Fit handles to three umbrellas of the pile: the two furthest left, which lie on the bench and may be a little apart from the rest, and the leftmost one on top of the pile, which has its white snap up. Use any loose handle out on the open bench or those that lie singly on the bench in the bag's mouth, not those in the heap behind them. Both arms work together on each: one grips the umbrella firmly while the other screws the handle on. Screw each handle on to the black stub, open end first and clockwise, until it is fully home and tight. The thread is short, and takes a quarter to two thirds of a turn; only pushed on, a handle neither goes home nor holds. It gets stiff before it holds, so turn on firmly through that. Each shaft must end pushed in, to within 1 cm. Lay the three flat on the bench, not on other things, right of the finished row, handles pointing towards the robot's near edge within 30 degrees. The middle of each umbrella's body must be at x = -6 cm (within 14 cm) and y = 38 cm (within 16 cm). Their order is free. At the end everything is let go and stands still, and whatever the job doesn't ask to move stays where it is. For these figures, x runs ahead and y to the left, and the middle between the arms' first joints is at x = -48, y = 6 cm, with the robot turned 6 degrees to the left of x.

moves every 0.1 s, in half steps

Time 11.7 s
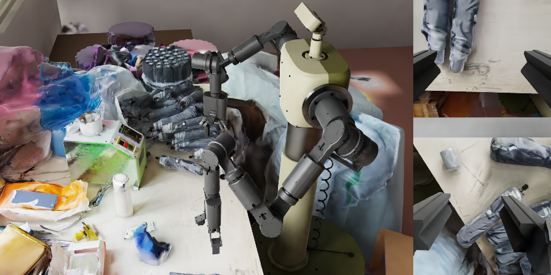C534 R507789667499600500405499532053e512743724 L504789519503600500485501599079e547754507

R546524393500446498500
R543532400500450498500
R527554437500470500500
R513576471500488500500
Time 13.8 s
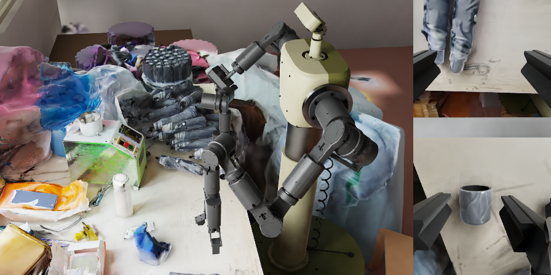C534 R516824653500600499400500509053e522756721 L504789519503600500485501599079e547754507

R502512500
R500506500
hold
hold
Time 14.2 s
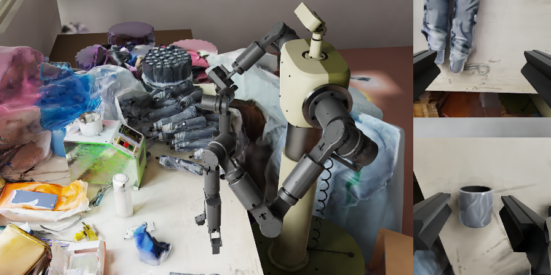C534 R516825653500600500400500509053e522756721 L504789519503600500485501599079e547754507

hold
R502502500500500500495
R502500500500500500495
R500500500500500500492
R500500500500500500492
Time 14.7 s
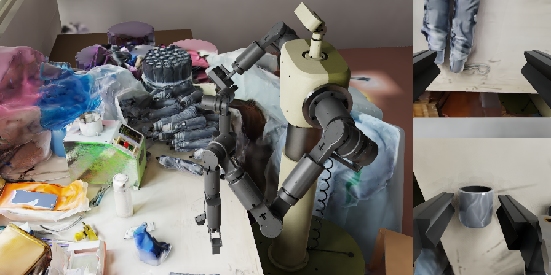C534 R516825653500600500400500509045e522756721 L504789519503600500485501599079e547754507

R500500500500500500492
R500500500500500500492
R500500500500500500492
R500500500500500500492
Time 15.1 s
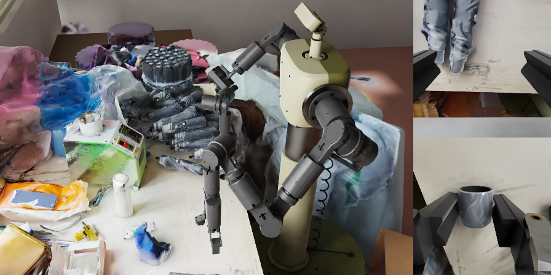C534 R516825653500600500400500509035e522756721 L504789519503600500485501599079e547754507

R500500500500500500492
R500500500500500500495
R500500500500500500495
R500486500500500500506 L496496516506500501500
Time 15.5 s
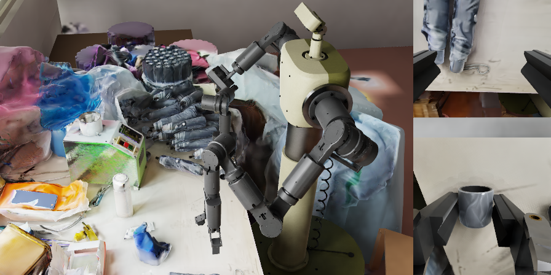C534 R516825653500600500400500509035e522756721 L504789519503600500485500599079e546754508

R500472500 L490492531510502503500
R500446500 L480486568521504506500
R500420500 L473480600531506510500e490498515
R494418497498510500500 L469474615535506512495e492498515
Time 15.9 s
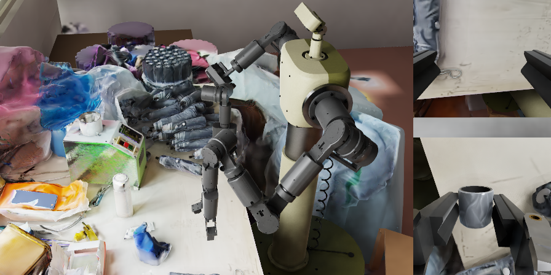C534 R515813654500600500401500511035e519752719 L499786536497598518489482598079e545755512

R491424495496518498500 L469472617535508510495
R481442490494536497500 L468472619537508510492
R474460485491554495500 L468472619537506512495
R468472482487564492500 L468472619537506510494
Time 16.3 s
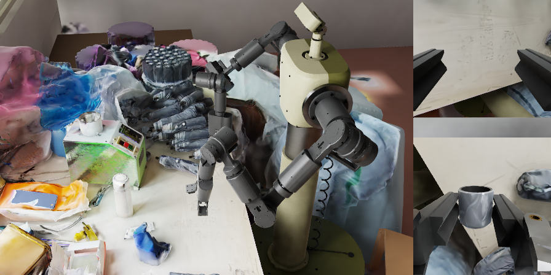C534 R511801650502600493410505543035e517749716 L492779561491589544496455589069e544757521

R464478482487570494500 L468472619537506510500e505518541
R464480482487572494500 L468472619537506512500
R466480480485570492500 L470474619537506510500
R466480480485570490500 L470474619537506510495
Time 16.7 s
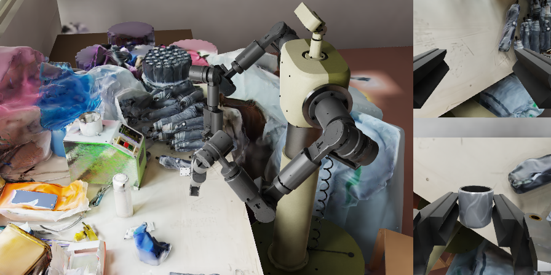C534 R503796646500598481447516583035e520753715 L485773588486572568505432573065e545761531

R464480480485570488500 L468472619537506510495
R464482480485570488500 L469476617535506510493
R464480480485570486500e521516474 L471478617533506510500e515516530
R466480480486568482500 L478506606520504504500e512514515
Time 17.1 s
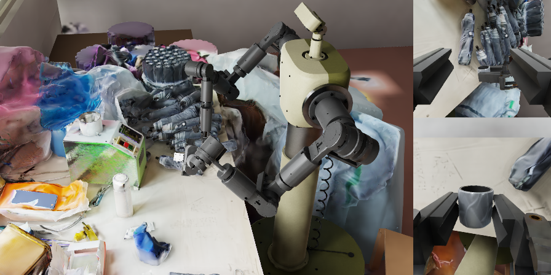C534 R495791642497596471500529596035e524756711 L478769613485552584514417554058e548764540

R466480480486568480500 L483534595508502501500
R464480480484566480500 L490526555
R464480480482566478500 L496510520e500502480
R466480480483566476500 L497504506e498500462
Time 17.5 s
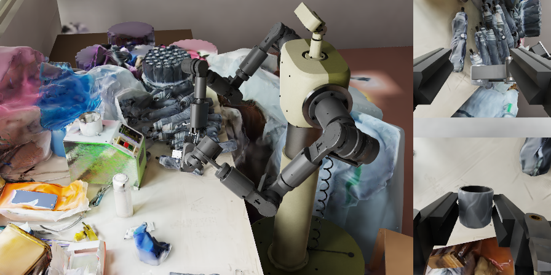C534 R487787638495592461553535577035e527757705 L476773624485550586514416552058e549766541

R466480480483566476500
R464480480481566476500e506500485
R464478480481564474500e505500491
R466478480481560476500 Le499498472
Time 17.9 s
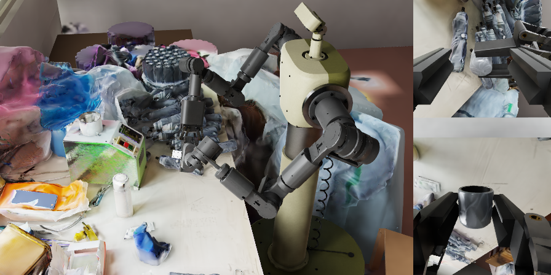C534 R479783634490587452589529535035e529757701 L476774624485550585514416552058e549765538

R466482480482560478500 Le498498466
R477488485488542485500
R487492492493524491500e492502513
R494496497496512496500e487502523
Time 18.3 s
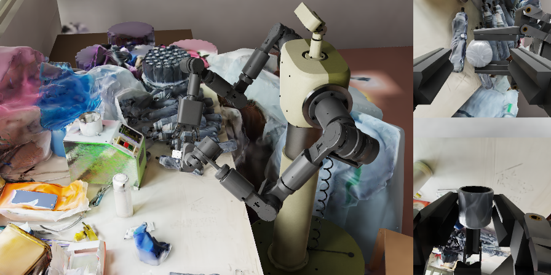C534 R475780631486584448598520505035e531757698 L476774624485550585514416552058e548765535

Le500498480
Le500498484
hold
hold
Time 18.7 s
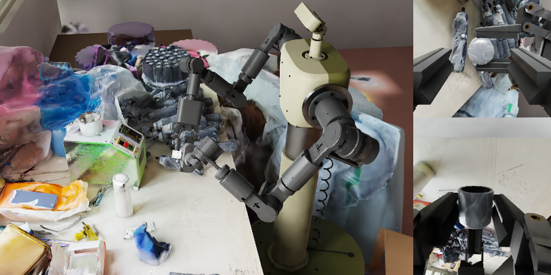C534 R474780632485584448598520505035e530757699 L476774623485550585514416552058e548765534

hold
L499504508
L498510514
L497516526
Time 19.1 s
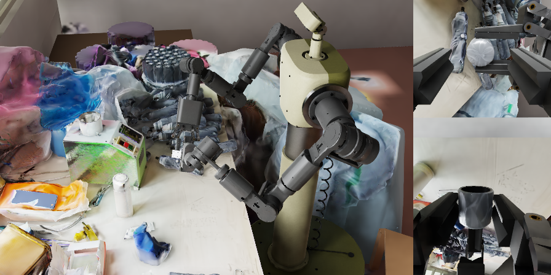C534 R474780632485584448598520505035e530757699 L476775626485550585514416552058e548765535

L496522536
L496522536e498500500
L494520534e495496493
L495516524
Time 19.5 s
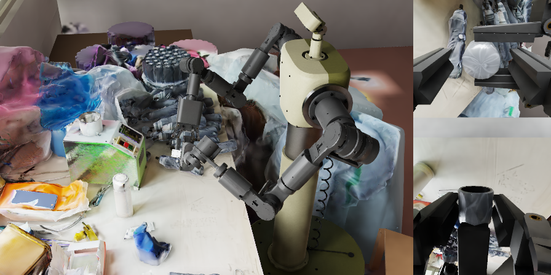C534 R474780632485584448598520505035e530757699 L475780633485550585514416552058e548765536

L498508516
L499504506
Le499498490
L500500500500500500460e497498488
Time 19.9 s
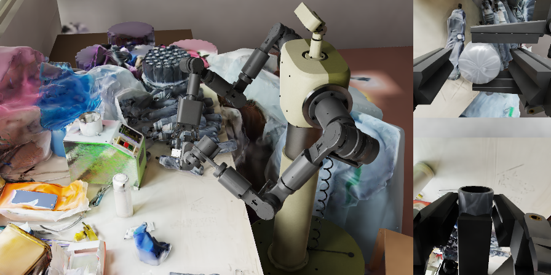C534 R474780632485584448598520505035e530757699 L475780635485550585514416552052e548764536

L500500500500500500460
L500500500500500500460
L500500500500500500470
L500500500500500500470
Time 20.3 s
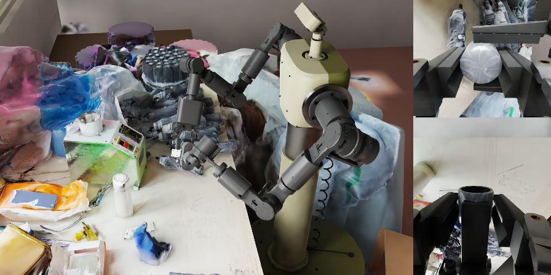C534 R474780632485584448598520505035e530757699 L475780634485550585514416552032e547764536

L500500500500500500470
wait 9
R500496504500500500524
R501490506500500500524
R505470523502496500518
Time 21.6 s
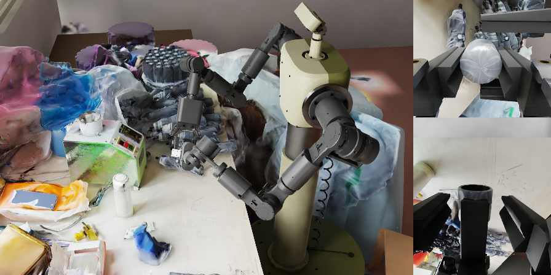C534 R475778633486584448598520506055e529756700 L475780634485550585514416552032e547764535

R508454539504492500500e456474533
R496480554518472504506e438460551 L502490486e497494473
R486512567531450508506 L503480474e496492463
R482524572535442508510 L507466457500498498490
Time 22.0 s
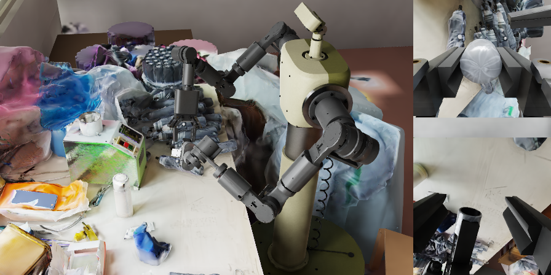C534 R474776644495591460591521536061e518748708 L475777631485550586514415551031e546763531

R480530572537440508507 L510456443
R480532574537440508510 L507452442504488482490
R480530572537440508508 L502450446506478464490
R481536564533448508511 L497450453508472451490
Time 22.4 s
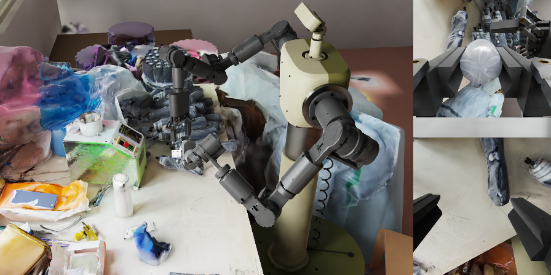C534 R470783659502599486562510578071e510737713 L476766619485550585489413548031e545761525

R484544555529454507508 L495450459511464439490
R490558537520468504505 L494450461513462437490
R493568523512482501500 L494450461511462437490
R499574512506492501500 L494452463511464439490
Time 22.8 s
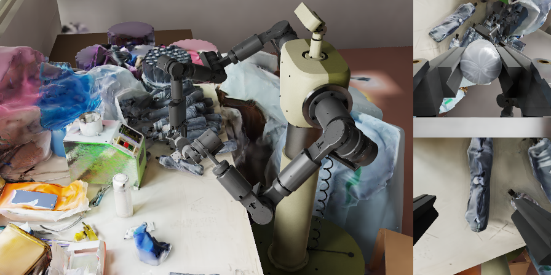C534 R468796666500600499544500590075e510737715 L475756610484549585436429529031e542756523

R500574502 L494454463510466443490
R500552502 L495466473507476458490
R502528502 L498478486505486476490e491492507
R502510500 L499490494503494490490e497500510
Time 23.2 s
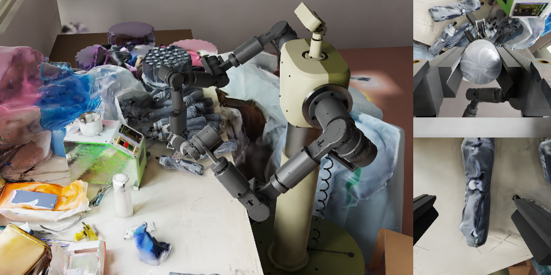C534 R468806667501600500544500590075e512742716 L474749605484549586415449514031e539752523

hold
hold
hold
R494512503
R487524507
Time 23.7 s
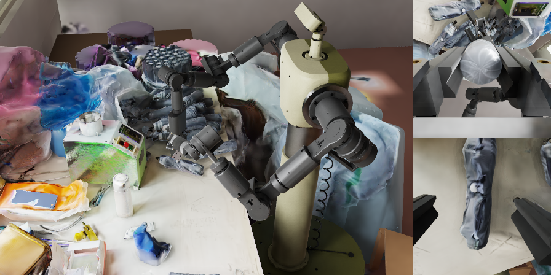C534 R467807667500600500543500590075e512742716 L474749605484549586415449514031e539753523

R483538508
R483550508
R491546505
R498538502
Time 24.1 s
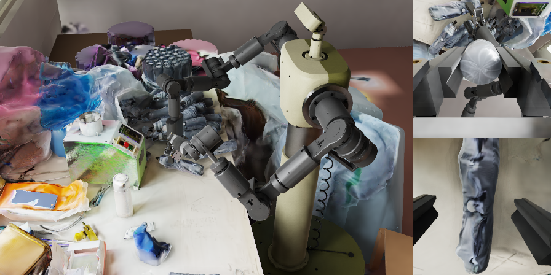C534 R464817668500600500544500590075e513744717 L474749605484549586415449514031e539753523

R500532500
R500530500
R500530500
R502528500
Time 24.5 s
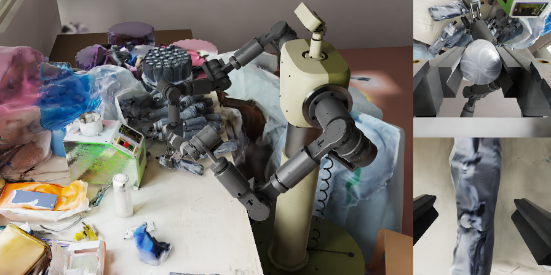C534 R464824669500600500544500590075e515746717 L474749605484549586415449514031e539753523

R502520500
R500512500
R500506500
hold
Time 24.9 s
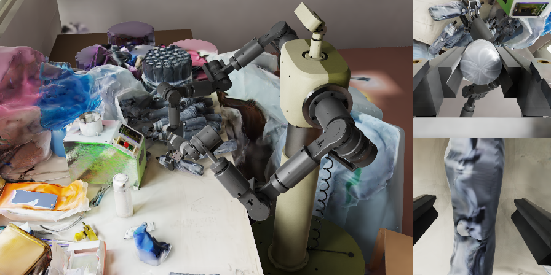C534 R464826669500600500544500590075e515747717 L474749605484549586415449514031e539753523

hold
hold
R500500500500498500460
R500500500500498500460
R500500500500500500460
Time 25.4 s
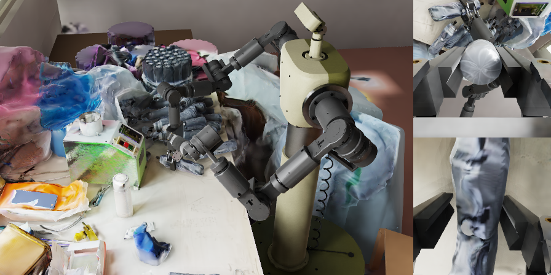C534 R464826669500600500543500590048e515747717 L474749605484549586415449514031e539753523

R500498500500500500460
R500500500500500500460
R500500500500500500460
R500486500 L500500500500498496490
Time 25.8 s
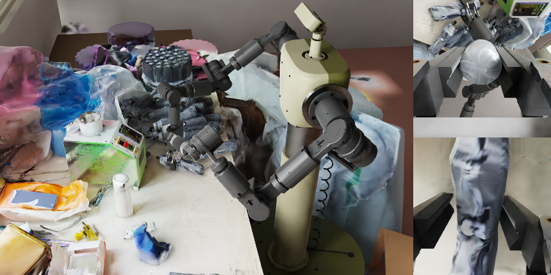C534 R464826669500600500543500590049e515747717 L474749605484549586415449513031e539753523

R500474500 L500500500501496492490
R500446500 L500500500502492486490
R498420500 L500500500504488480490
R499424490498484504490 L500500500504486478490
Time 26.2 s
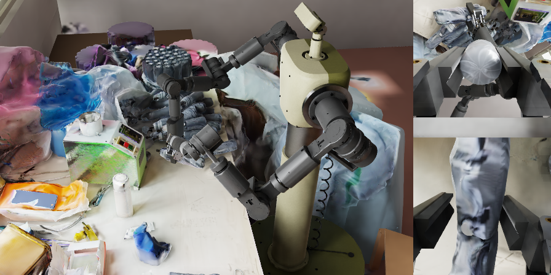C534 R465814668500600500541500591048e513744717 L474749605484549586409459506031e539753524

R500436484493466507490 L500500500505486476490
R503454476489448511490 L500500500505486476490
R503466470486434515490 L500500500505486476490
R506470466486432515490 L500500500505486476490
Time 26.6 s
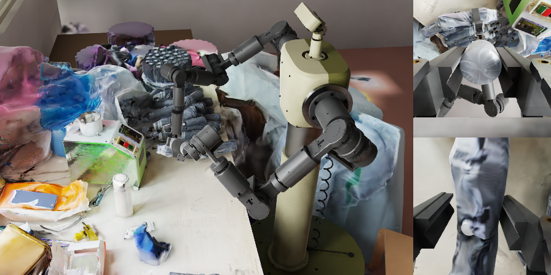C534 R465803662493599490498510599048e512743723 L474749605484549586403477495031e539753525

R506472466486432515490 L500500500505486476490
R504472466488432517490 L500500500503486476490
R504470468488432517490 L500500500503486476490
R504468466488434521490 L500500500505486476490
